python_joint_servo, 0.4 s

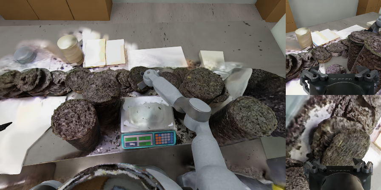R joints -6 85 -51 37 -39 -2 -40, 741 -36 98, 53 12 -84, 62 61 49, 90. L joints 135 -39 -114 -91 -39 24 77, 303 587 446, 71 -39 -58, -48 -87 0, 102. Camera 69 -27 1097, 47 1 -88, 1 -100 0
right.servo_j([-0.107, 1.492, -0.897, 0.644, -0.676, -0.029, -0.701])
right.gripper.move(0.090)
left.servo_j([2.351, -0.678, -1.991, -1.588, -0.677, 0.425, 1.349])
left.gripper.move(0.102)

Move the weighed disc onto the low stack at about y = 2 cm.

right.servo_j([-0.099, 1.399, -0.892, 0.830, -0.672, -0.096, -0.782])
